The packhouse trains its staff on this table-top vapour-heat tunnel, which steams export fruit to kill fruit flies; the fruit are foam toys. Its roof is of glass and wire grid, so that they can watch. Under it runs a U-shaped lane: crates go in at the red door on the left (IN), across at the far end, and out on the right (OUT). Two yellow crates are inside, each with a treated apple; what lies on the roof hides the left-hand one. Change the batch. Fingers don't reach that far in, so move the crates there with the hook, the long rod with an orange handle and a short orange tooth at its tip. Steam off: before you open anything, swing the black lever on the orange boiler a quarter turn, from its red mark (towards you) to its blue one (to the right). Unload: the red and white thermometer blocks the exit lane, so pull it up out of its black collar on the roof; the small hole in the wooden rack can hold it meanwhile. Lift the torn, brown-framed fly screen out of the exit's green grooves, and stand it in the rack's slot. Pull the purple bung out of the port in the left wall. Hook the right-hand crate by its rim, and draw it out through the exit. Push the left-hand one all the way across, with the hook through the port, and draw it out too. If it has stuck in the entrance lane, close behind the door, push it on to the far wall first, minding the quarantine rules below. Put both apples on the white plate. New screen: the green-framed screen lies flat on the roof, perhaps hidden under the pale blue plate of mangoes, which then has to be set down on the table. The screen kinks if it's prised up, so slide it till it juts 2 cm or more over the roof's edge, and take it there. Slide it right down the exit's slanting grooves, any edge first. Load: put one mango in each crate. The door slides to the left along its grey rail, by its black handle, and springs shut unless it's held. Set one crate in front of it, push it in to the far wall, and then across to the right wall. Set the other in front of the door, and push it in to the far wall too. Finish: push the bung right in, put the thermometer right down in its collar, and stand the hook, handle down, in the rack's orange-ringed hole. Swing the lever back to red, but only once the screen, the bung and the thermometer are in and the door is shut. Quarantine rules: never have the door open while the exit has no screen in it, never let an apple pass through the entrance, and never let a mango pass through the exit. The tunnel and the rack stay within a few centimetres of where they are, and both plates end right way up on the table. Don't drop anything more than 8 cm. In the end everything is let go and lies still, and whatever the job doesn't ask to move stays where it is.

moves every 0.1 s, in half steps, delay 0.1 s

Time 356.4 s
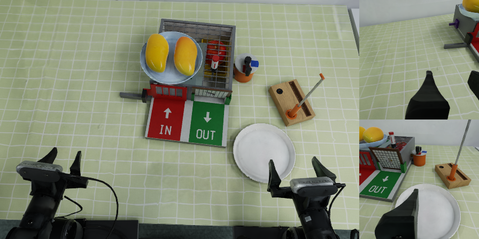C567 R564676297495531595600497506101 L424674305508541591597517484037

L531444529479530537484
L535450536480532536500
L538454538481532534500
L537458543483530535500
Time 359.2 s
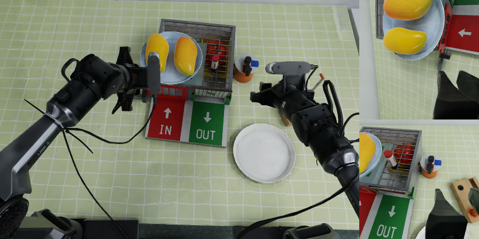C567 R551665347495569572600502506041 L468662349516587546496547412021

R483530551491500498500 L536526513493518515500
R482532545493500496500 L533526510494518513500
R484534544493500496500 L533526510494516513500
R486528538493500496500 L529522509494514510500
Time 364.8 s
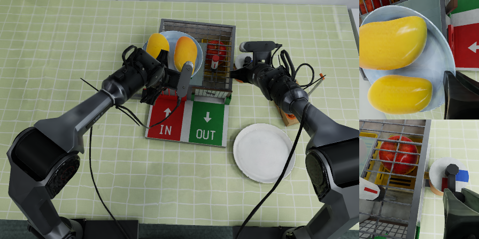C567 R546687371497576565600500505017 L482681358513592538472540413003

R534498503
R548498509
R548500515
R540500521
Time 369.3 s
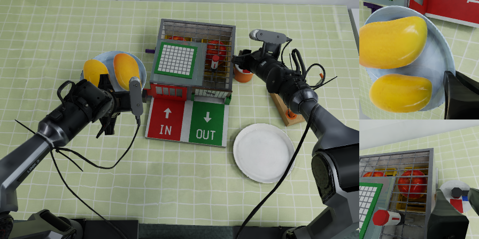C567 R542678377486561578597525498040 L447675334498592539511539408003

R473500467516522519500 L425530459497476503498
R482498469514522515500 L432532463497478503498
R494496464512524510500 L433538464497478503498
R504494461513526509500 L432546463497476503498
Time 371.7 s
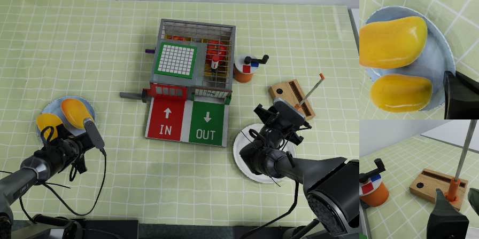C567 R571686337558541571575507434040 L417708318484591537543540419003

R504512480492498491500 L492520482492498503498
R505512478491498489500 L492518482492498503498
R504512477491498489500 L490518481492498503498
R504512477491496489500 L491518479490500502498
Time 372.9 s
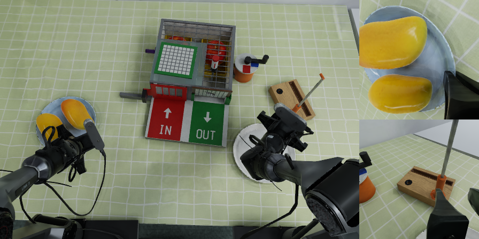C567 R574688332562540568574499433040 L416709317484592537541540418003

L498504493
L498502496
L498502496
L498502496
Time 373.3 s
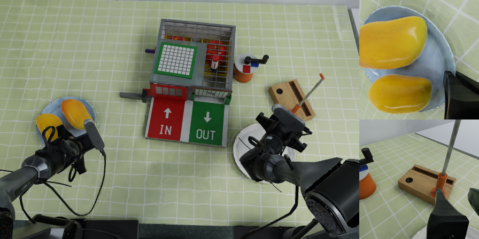C567 R573688332561540568575498434040 L416709317484592537542540418003

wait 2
R511508515502506501500
R522516527502512501500
R520514525503512503500
R518514526503512505500
R516514527503512505500
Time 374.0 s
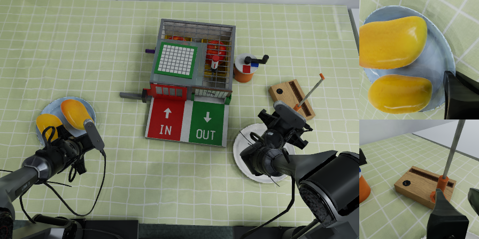C567 R576690335564539566572496431040 L416709317484592537542540419003

R516514527502512504500
R515514526502512504500
R510510516502508504500
R508508515502506504500
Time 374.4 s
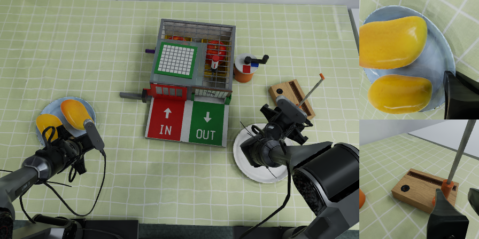C567 R579692339568540562568497427040 L416709317484592537542540419003

R510510513502508504500
R511510518503508503500
R511510518503508503500
R510508516503508503500
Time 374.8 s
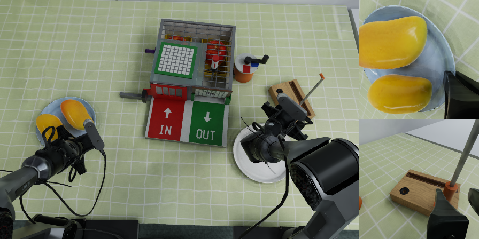C567 R580693340569540560567497425040 L416709317484592536542540419003

R505506512503506503500
R503504508503504503500
R503502505503504503500
R505500504503504503500
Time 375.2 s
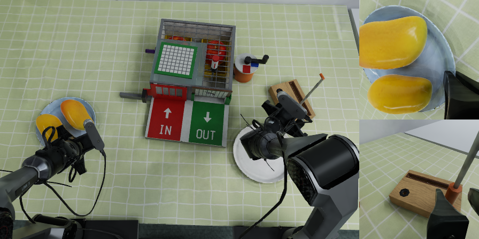C567 R580694341570540559566497425040 L416709317484592536542540419003

R503500505503504503461
R503500505503504503461
R503500503503504503477
R503502500502502504484
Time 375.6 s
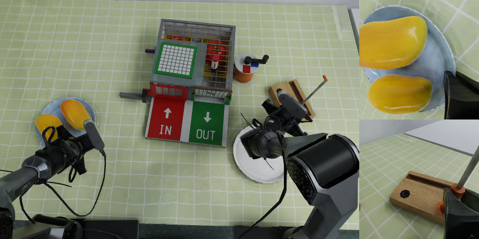C567 R581693342570540559565498424017 L416709317484592536542540419003

R503502500500502503484
R500502500500500503484
hold
hold
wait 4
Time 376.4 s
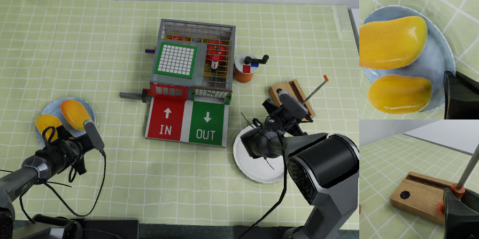C567 R581693342570540559564499424017 L416709317484592536543540419003

hold
hold
L500500500500500500514
L502500501500500500514
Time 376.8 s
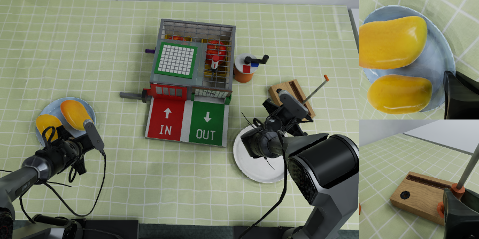C567 R581693342570540559564500424017 L416710316483592535544539419007

L502498504500504500509
L502492513504508501500
L502492513503510503500
L505492512504510501500
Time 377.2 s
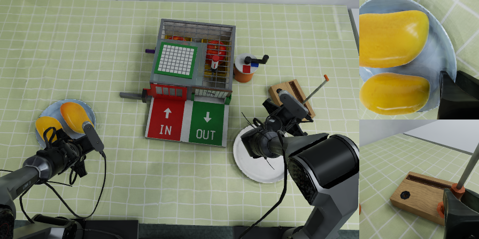C567 R581693342570540559564500424017 L415711314483593533547537420015

L510468503504512501500
L514444493503512503500
L523420504507504498516
L533404523512496492516
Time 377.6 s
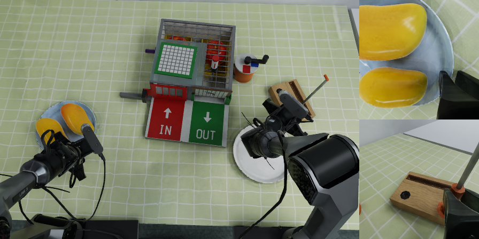C567 R581693342570540559565500424017 L416708309481594527549533419024

R501476498 L537414555516484485508
R501452498 L537432574518476482500
R500426500500492497490 L536446584520472480500
R500406503502484494490 L535452585520470480500
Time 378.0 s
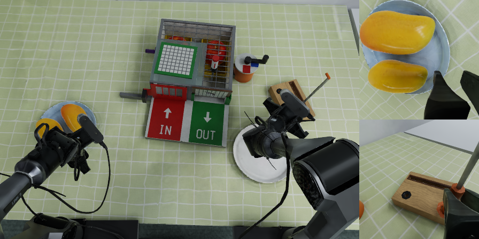C567 R580689342568543560566501425017 L420700314485595526566529431032

R502426501502486494490 L527458570519484484500
R479452506506484505490 L527460570517482486500
R454470511511478518490 L527460576517478483500
R432484515514476530490 L531456587517470480500
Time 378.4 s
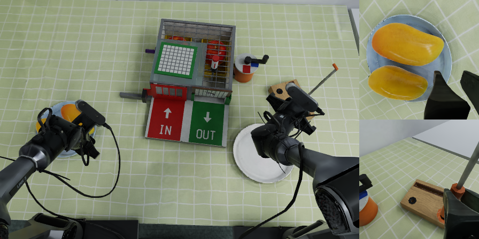C567 R578682343560545567573506431017 L425698320489596525580524444032

R418490516515476534490 L533454591518468479500
R410496513514476539490 L533456591518466479500
R408496508511478539490 L531458590518466479500
R408496503510478540490 L531458590518468479500
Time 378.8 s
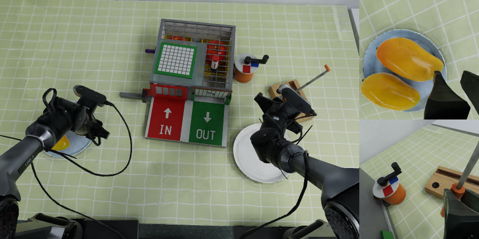C567 R563683344538552576578527443017 L430697329495597524593514466032

R409494501507480541490 L528458590517468477500
R436490501506486526490 L520460572517480486500
R437490496505486525490 L518460571517482486500
R430490493504486530490 L521460576516478485500
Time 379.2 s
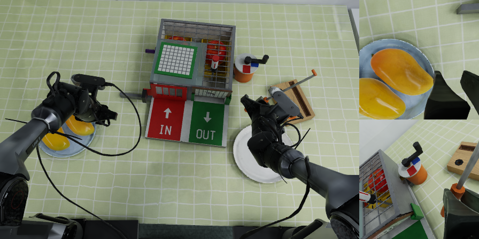C567 R551685343520558579575542450017 L434696336500597523599504485032

R441490495503488524490 L518460571516484487500
R434490491501486527490 L518460574516482487500
R426492484498484527490 L519460577516478485500
R437490488499486523490 L515462571516482487500
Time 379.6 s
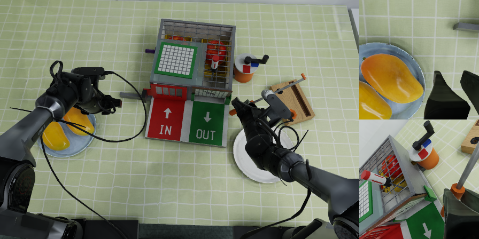C567 R541686340504562578571553453017 L438695343505597522600495501032

R432492481498486524490 L517462572517482486500
R426492476496484526490 L520462575516480485500
R436492479496486523490 L515460571516482487500
R434492472493484523490 L517460572516482487500
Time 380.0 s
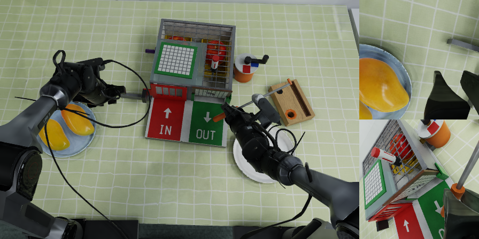C567 R530688336488566574565561455017 L442695349510597522597486517032

R431494467490482523490 L517460575516480485500
R437492469490484521490 L515462571516482487500
R436494464489484519490 L515462571515480486500
R433496458486482520490 L516462574515480486500
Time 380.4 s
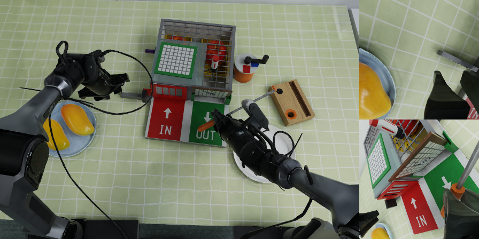C567 R520689330474571566562565455017 L445696355515596522592478532032

R438494462489486519490 L514460573516482487500
R438494455484484518490 L514460573515480486500
R439494451483484517490 L516462574514480483500
R445492453484484515490 L514462570515482486500
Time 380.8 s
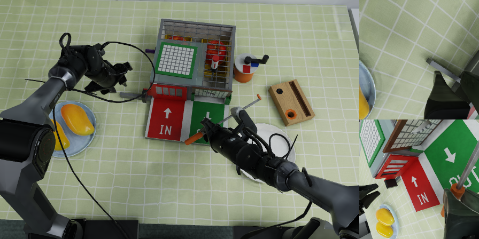C567 R511692321461575554559565452017 L449696362521595522583471547032

R446492449483484514490 L514462570515482486500
R447494442480482511490 L514462573515480486500
R453494444481484510490 L511460570515482486500
R458496438477486509490 L512462569513480485500
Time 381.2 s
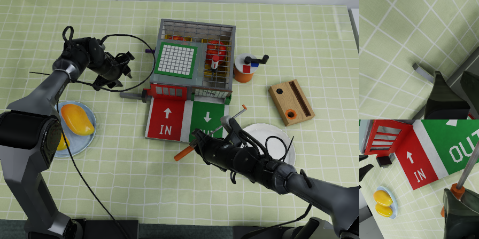C567 R504694311452578539559562448017 L453697368526594523572465560032

R461496432476484506490 L513462571513478485500
R464492440479486506490 L511462567515482486500
R467490437479486506490 L511462567513482485500
R471488433476486503490 L511462570512480484500
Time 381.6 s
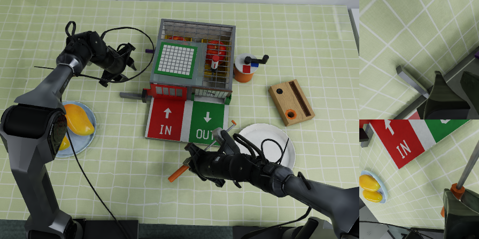C567 R500696298448583520563553442017 L456698374532592524559461571032

R474488441479486503490 L509460566512482486500
R480488438479486500490 L511462567512480486500
R483490430477486499490 L512462569512480484500
R485490440480488499490 L509462563513482485500
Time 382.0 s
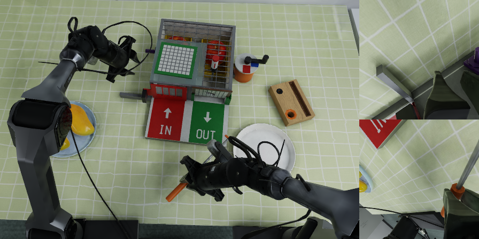C567 R499697288449586504568543440017 L459699380537590524545460579032

R492500438480488496490 L509462566510480482500
R497508442480488496490 L509462566510480482500
R495508456485492495490 L506460561512484486500
R495524478491496498490 L504460556512486489500
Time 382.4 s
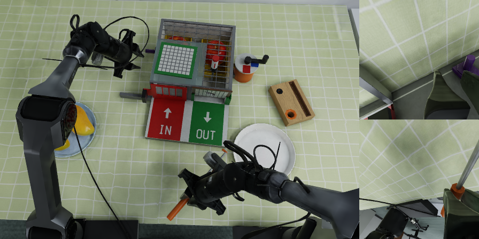C567 R499699276453588488573531440017 L463700386545586525526460588032

R494532495 L503460552513488490500
R493536505 L501460551513488490500
R491528511 L499458547515490492500
R490524518506500502490 L498458543517494496500
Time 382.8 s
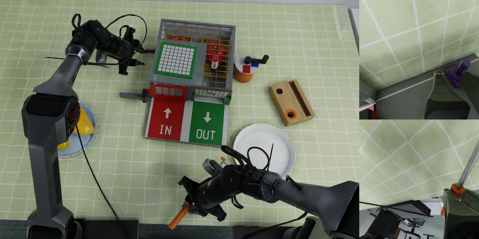C567 R500704273455588483575527439017 L465701390549583526515463592032

R491520516506502502490 L496456539518498500500
R493518518506502502490 L493456536518500500500
R493518515506502502490 L493456536520500501500
R493518515506502502490 L493456536520500501500
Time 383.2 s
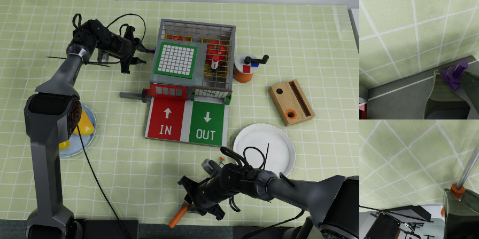C567 R499707274454587484574527439017 L466701391551582526511464593032

R494518516506502502490 L493456536519498503500
R495512515507502501490 L491454535519500503500
R495506515507500501490 L491454532520502504500
R495504512 L491456529522504505500
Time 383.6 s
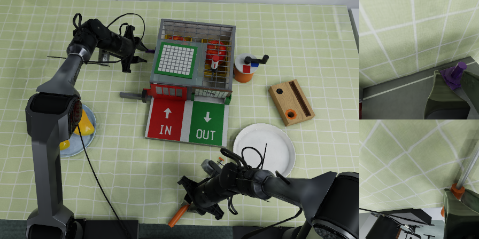C567 R499709275454587484574528439017 L467701392552582526508465593032

R495504512 L488456529522504505500
R497504513 L488456529522504505500
R497504513 L490460523519504506500
R497504510 L493470518515502505500
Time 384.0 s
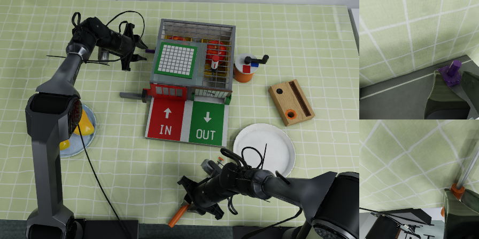C567 R499709275453587484574529440017 L466699394552581528510461592032

R498504509 L494478513510500503500
R498504509 L497486510507500501500
R498504509 L498494506
R499504507
